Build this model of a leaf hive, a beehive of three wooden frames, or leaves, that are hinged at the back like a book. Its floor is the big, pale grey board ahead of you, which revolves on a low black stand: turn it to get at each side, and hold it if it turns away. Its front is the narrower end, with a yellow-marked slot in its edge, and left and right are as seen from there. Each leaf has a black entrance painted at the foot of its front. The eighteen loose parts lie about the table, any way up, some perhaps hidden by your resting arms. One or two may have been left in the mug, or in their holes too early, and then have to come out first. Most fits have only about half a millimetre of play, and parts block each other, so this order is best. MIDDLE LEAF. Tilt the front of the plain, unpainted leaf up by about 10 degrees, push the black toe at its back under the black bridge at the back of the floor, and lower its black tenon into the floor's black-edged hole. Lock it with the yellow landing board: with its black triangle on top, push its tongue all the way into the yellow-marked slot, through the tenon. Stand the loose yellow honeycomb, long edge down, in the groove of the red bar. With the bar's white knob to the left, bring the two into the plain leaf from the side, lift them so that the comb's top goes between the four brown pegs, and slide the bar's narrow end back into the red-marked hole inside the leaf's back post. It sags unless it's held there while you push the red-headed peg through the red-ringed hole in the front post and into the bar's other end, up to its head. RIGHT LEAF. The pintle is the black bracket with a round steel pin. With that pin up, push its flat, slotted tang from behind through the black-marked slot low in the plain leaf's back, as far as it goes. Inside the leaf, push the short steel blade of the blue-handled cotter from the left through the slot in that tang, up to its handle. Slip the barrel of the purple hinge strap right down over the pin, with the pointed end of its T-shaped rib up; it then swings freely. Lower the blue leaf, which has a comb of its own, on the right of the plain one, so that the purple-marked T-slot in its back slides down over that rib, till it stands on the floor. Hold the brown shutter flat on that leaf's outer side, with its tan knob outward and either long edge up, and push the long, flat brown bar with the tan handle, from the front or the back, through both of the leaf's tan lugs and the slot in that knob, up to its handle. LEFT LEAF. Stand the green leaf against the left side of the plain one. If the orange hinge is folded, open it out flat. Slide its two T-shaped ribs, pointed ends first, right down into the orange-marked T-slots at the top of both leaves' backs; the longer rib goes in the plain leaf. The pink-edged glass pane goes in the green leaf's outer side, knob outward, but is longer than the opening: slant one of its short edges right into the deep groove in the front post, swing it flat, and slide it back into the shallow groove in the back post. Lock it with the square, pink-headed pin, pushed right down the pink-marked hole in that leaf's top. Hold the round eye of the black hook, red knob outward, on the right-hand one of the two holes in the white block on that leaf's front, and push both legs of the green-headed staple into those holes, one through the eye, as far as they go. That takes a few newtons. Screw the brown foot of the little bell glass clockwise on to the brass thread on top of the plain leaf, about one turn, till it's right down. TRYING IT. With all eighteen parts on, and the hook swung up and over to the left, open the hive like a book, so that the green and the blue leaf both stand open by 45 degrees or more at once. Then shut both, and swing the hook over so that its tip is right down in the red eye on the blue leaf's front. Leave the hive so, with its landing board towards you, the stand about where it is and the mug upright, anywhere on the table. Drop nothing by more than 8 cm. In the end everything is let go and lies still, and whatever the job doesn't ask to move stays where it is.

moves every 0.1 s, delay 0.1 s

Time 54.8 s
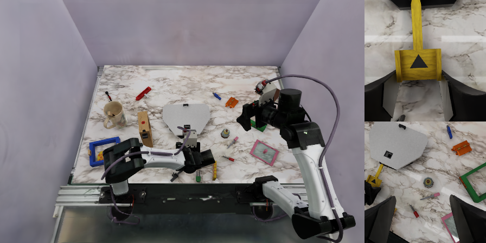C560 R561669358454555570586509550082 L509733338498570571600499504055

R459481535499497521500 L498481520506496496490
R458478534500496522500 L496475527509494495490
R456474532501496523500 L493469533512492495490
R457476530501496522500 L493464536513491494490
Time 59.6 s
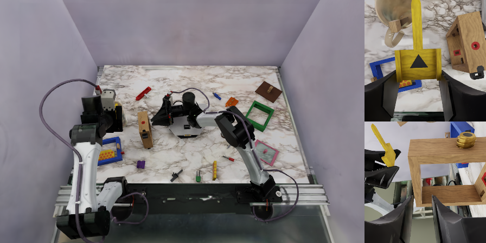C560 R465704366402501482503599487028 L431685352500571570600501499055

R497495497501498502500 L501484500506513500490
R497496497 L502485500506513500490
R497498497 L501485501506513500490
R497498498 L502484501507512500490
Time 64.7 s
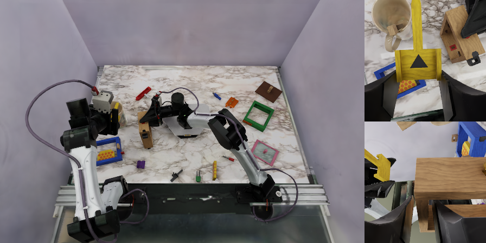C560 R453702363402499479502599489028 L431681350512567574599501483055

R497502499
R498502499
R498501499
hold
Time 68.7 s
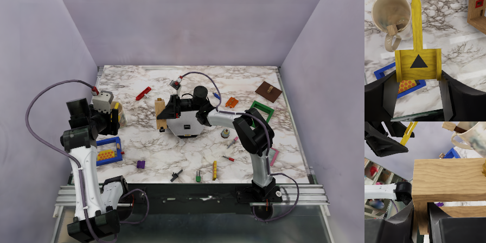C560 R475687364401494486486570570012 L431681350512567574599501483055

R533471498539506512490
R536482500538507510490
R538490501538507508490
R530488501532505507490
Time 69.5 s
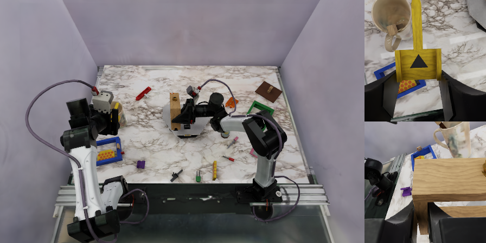C560 R492699365400498492492539592012 L431681350512567574599501483055

R523494500521503503490
R520493499518503503490
R517493499514502502490
R513491499511502502490
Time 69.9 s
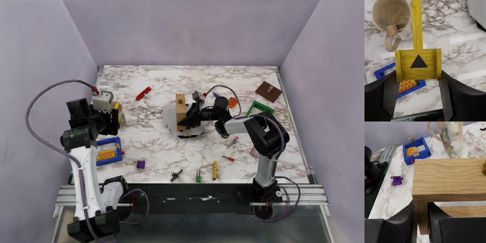C560 R497703365400499494494528596012 L431681350512567574599501483055

R512491499509502502490
R512492499508502502490
R513493499507502502490
R513494499506503501490
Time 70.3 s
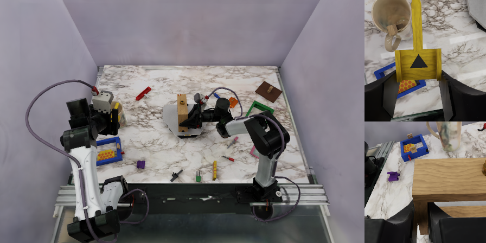C560 R498705365400500494494523597012 L431681350512567574599501483055

R513495499505503501490
R512496498504503501490
R511495499503503501490
R510494499502503500490
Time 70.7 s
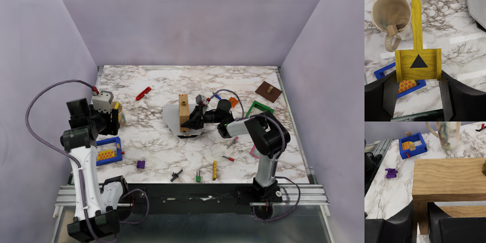C560 R500706364400500495495519598012 L431681350512567574599501483055

R509493500
R508492499
R508492499
R508492499
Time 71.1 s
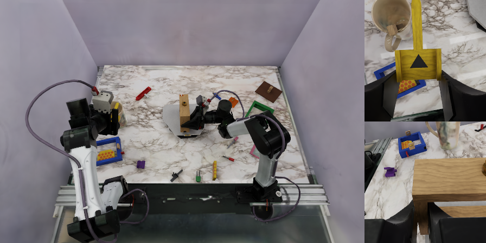C560 R501706364400500495495519598012 L431681350512567574599501483055

R506492499
R503493500
R500494500
R499494501
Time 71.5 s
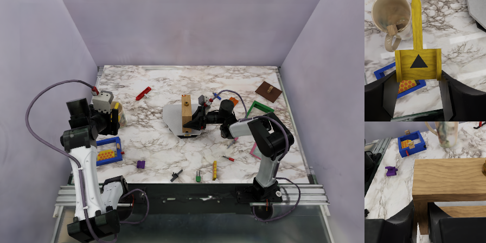C560 R503706364400501496497521598012 L431681350512567574599501483055

R499494501
R499495501
R499495501
R499496501
R499496500
R499496500
R499496500
R499497501
R499498501
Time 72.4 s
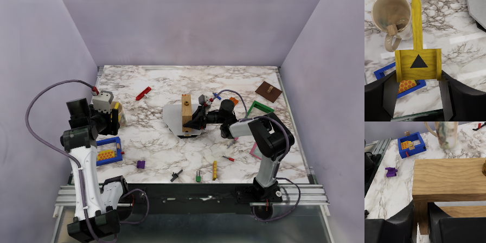C560 R503705364400500497497519598012 L431681350512567574599501483055

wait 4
R501502503500499500490
R502504505501498500490
R502504505
R502506507
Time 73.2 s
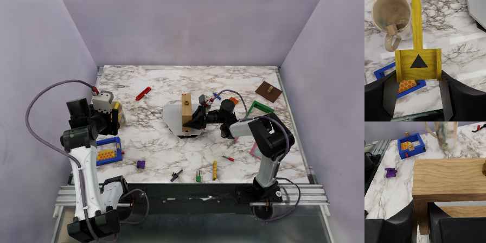C560 R503704365400500497497518598012 L431681350512567574599501483055

R502508508501497500490
R502509506501497500490
R501510505
R500510502
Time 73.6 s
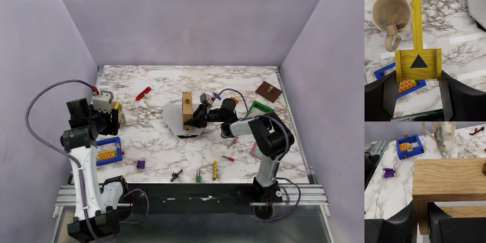C560 R504704366400499497497516599012 L431681350512567574599501483055

R499509501
R499510502
R499510502
R499509502
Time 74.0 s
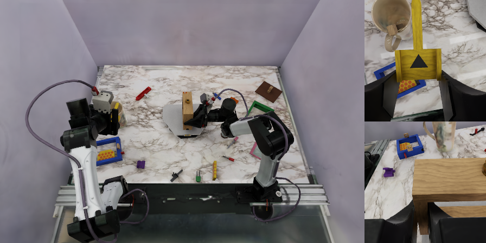C560 R504705366400499495495516599012 L431681350512567574599501483055

R500506501
hold
hold
hold
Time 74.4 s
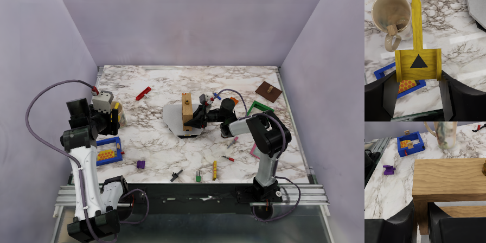C560 R504706366400499494494517598012 L431681350512567574599501483055

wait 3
R500501502
R500501504
R500501507
R500503507
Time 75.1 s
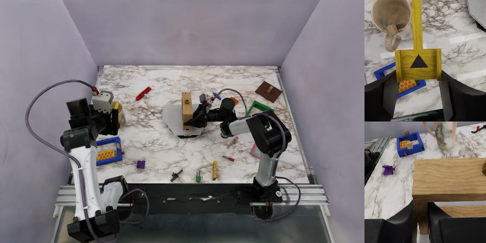C560 R503706368400499495494516599012 L431681350512567574599501483055

R500504507
R500504508500500499490
R501502508
R501501509
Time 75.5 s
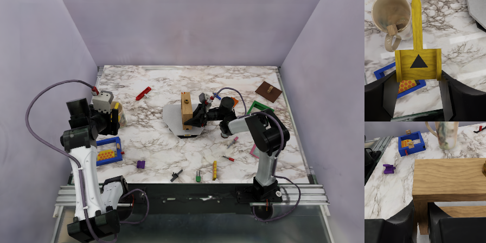C560 R503706368400499491491517598012 L431681350512567574599501483055

R501501509501503500490
R501502508501504500490
R500502508502504500490
R500503508503504500490
